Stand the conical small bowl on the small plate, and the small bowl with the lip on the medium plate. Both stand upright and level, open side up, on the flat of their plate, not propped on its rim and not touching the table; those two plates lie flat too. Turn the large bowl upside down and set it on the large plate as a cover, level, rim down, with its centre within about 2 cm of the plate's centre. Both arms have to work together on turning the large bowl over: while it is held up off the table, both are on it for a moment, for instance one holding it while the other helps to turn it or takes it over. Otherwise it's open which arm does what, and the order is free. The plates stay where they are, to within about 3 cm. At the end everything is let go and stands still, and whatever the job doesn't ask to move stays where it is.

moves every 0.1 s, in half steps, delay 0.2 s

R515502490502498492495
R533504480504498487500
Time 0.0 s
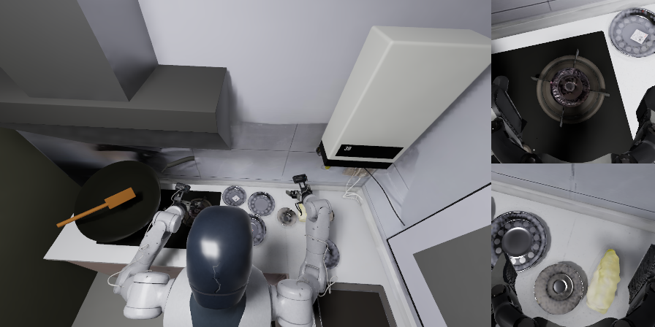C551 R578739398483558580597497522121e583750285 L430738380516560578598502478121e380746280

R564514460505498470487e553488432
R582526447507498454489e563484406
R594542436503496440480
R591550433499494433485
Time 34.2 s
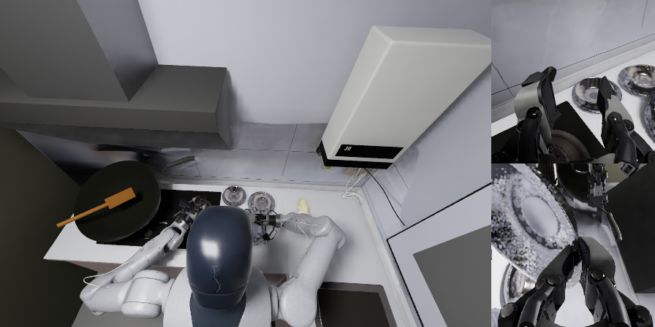C551 R507758358400501503499400501004e587692316 L446741380555492583584505446041e363730267

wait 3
R502504501
R503510497
R504514495
R503514497e519522485
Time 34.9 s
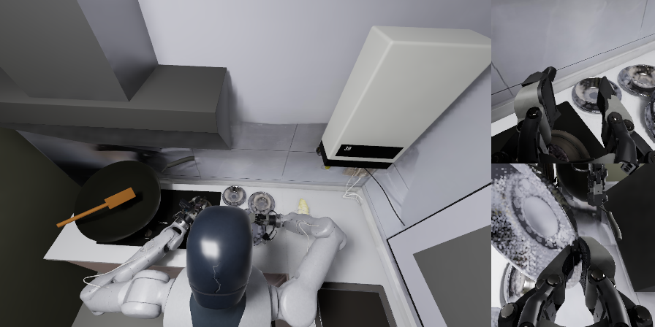C551 R507758359400500504500400501004e589693315 L446741380555492583584505446041e363730267

R502514499e522526483
R505512504
R501510502
R500512500
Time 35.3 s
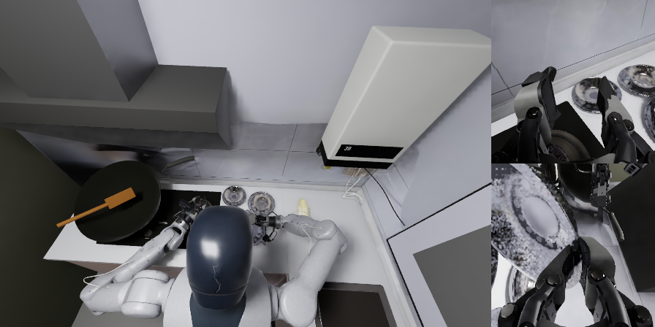C551 R508761358400500504500400501004e591697313 L446741380555492583584505446041e363730267

R500512500e506518493
R499510498e509518492
R501508502
R501512502
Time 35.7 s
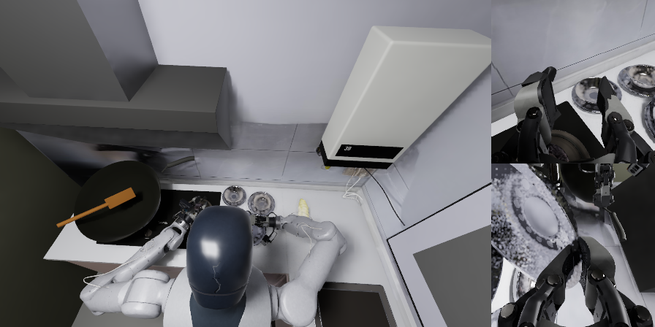C551 R508763358400500504500400501004e591699313 L446741380555492583584505446041e363730267

R500500500
R500500500500500500497
hold
hold
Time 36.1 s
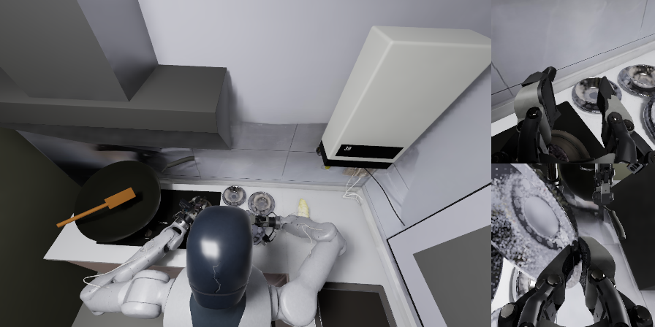C551 R508763358400500505500400500004e591701312 L446741380555492583584505446041e363730267

hold
R506500500501500498514
R513498500501498498510
R521504500499498496514
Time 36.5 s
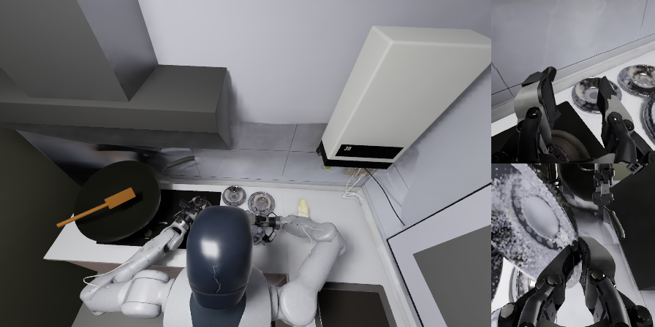C551 R508763358400500505500400500005e592701312 L446741380555492583584505446041e363730267

R527508502500500494507
R533516501499502489513
R536522498500500487509
R536528498499500483516
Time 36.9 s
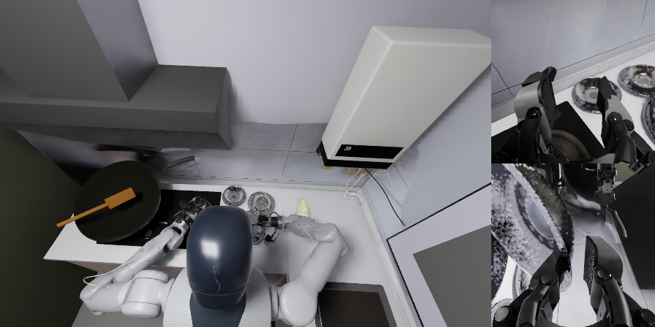C551 R512764358400503504497400500020e593700311 L446741380555492583584505446041e363730267

R536532498500500479511e515490486
R531532501499500475522e514482487
R524530503500502473516
R514530502499500468527
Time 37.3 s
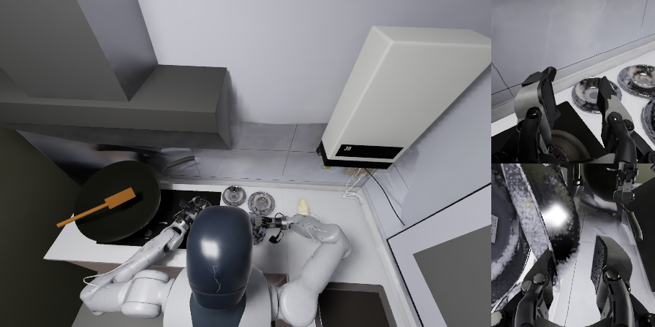C551 R519771358401516504484401501039e595697310 L446741380555492583584505446041e363730267

R507532498498498464519
R499534498501498463525
R497536497501498463516
R495538496499498462520
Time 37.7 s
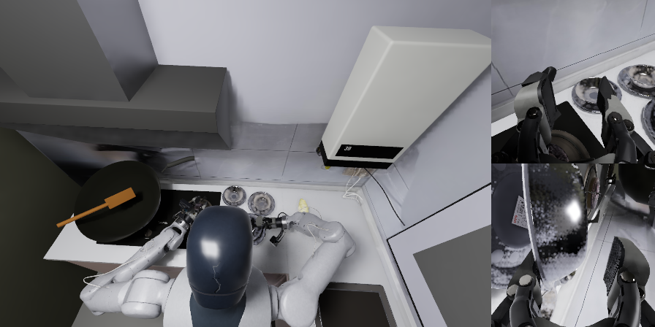C551 R522778358408539505461408503070e594690310 L446741380555492583584505446041e363730267

R492538498499498462513
R490534497498498464516
R488528497499496468510
R490520497499496477508e478484512
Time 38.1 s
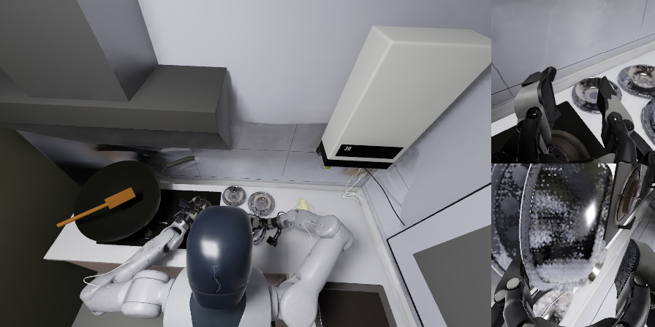C551 R521786358422562504438422504094e589682313 L446741380555492583584505446041e363730267

R492514498499498483500e483490508
R506492500501500490500
R520474497502498494500
R529476500
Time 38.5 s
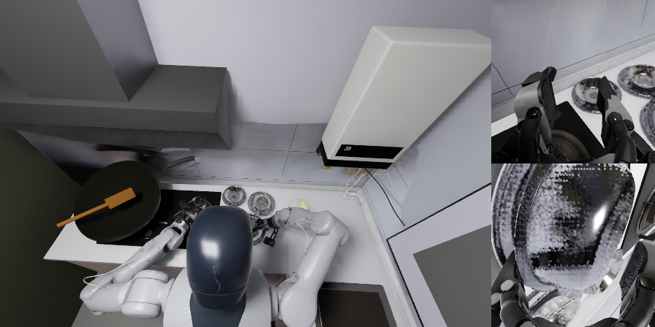C551 R520790358432573503427432504104e584679315 L446741380555492583584505446041e363730267

R531486501
R528492498499500496500
R527492500498500491500
R517492499499500481500
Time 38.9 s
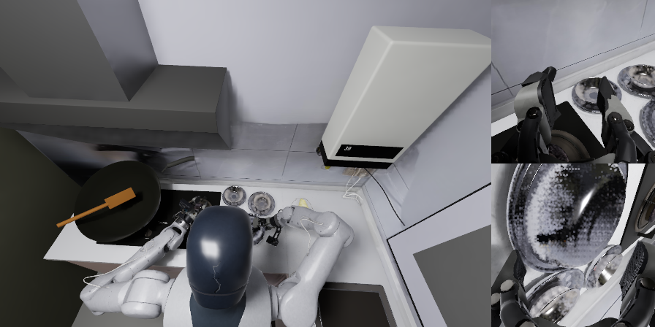C551 R525786358434575503425434504104e586674313 L446741380555492583584505446041e363730267

R509496498500500473500
R498496499501498484500
R496496499
hold
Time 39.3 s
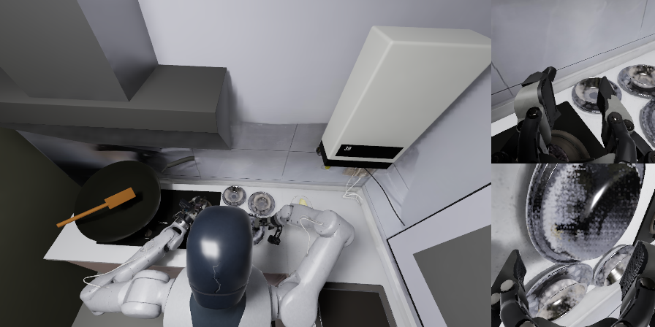C551 R528785358444583502418444505104e584670312 L446741380555492583584505446041e363730267

hold
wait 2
R492506498499504496500
R484510497500506494500
R473512494498508491500
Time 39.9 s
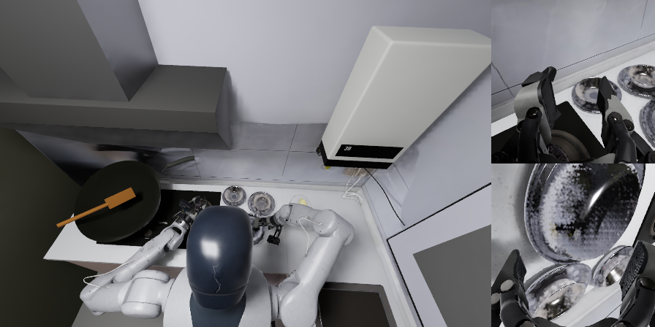C551 R528785358445584503417445505104e583669313 L446741380555492583584505446041e363730267

R469514493499512489500
R469514493500506494500
R474516495
R484518499
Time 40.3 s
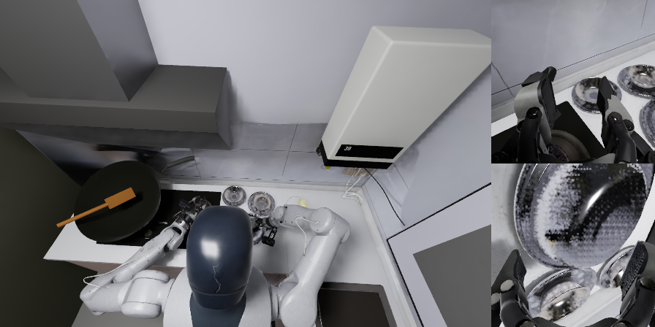C551 R523787357451587506414451511104e579668314 L446741380555492583584505446041e363730267

R487516502
R487514502
R487512502
R489512501
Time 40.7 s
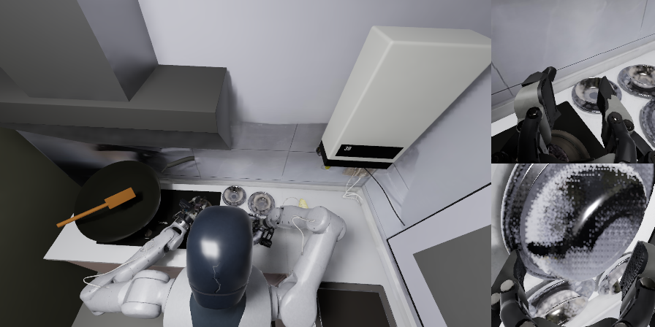C551 R520790357451587506414451511104e577670317 L446741380555492583584505446041e363730267

R489510501
R494506500
R496502499
R499502502
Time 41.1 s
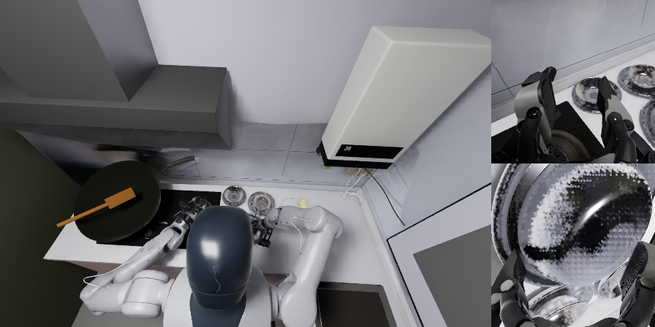C551 R518792357451587506414451511104e576671318 L446741380555492583584505446041e363730267

R499500502
R504486499
R511470497
R526444497
R538426499
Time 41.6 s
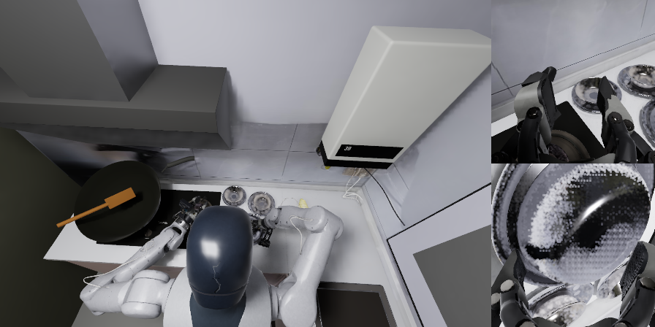C551 R519791357451587506414451511104e577670317 L446741380555492583584505446041e363730267

R541420502
R542426500
R534446499
R525462501
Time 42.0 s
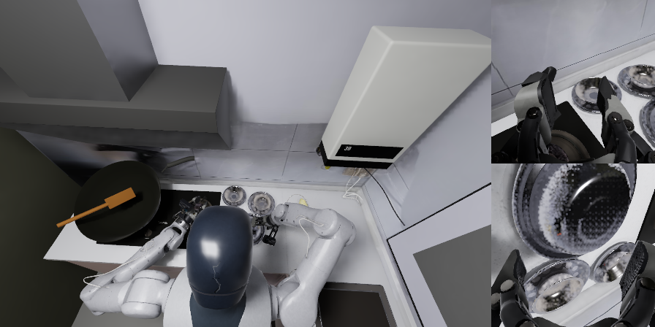C551 R525778356451587505414451511104e581662310 L446741380555492583584505446041e363730267

R513482500
R506494500
hold
hold
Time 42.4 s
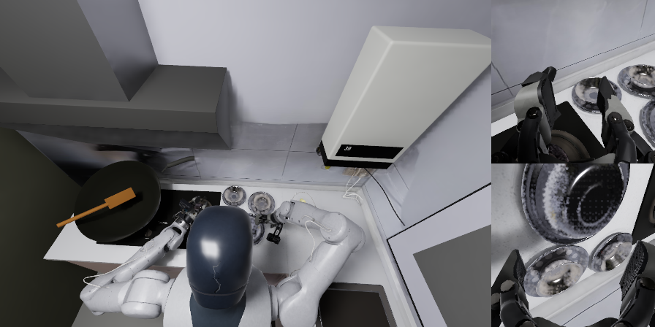C551 R529771356451587506414451511104e584657304 L446741380555492583584505446041e363730267

hold
hold
hold
hold
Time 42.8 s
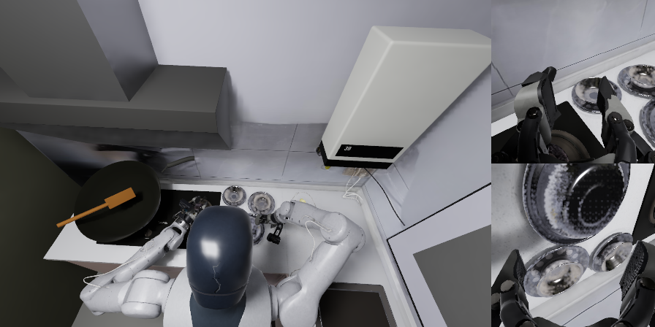C551 R529771356451587506414451511104e584657304 L446741380555492583584505446041e363730267

hold
hold
hold
hold
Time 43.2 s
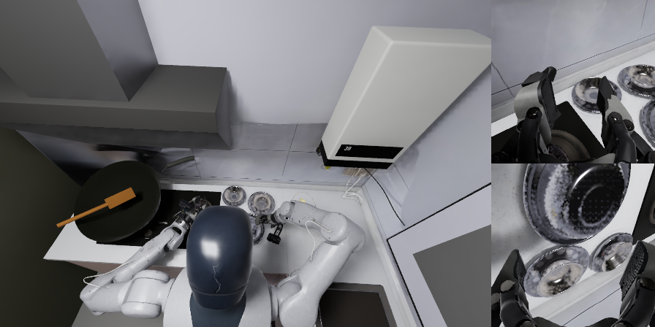C551 R529771356451587506414451511104e584657304 L446741380555492583584505446041e363730267

hold
hold
hold
hold
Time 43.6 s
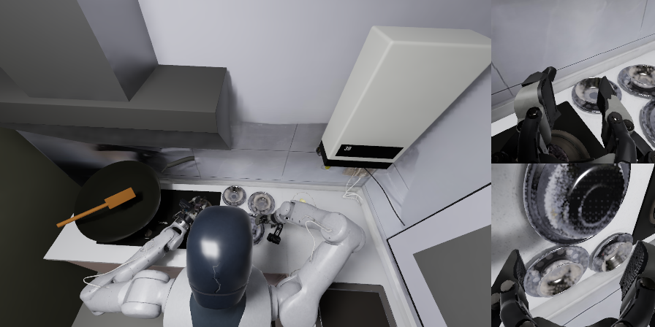C551 R529771356451587506414451511104e584657304 L446741380555492583584505446041e363730267

done
